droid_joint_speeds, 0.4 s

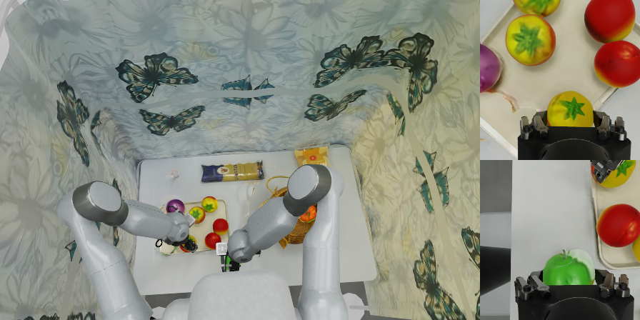R joints 40 81 -113 119 101 -27 16, 231 10 46, -4 17 -98, 100 1 -4, 77. L joints -47 -70 131 -112 -124 20 -18, 312 186 34, 0 0 -100, -70 -71 0, 69. Camera 76 -46 1386, 41 -1 -91, -6 -100 -2

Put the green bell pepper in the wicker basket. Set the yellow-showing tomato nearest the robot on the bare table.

[0.31, -0.10, 0.14, 0.19, 0.14, -0.13, -0.10, 0.59, -0.17, 0.03, 0.00, -0.11, -0.03, 0.07, 0.02, 0.69]
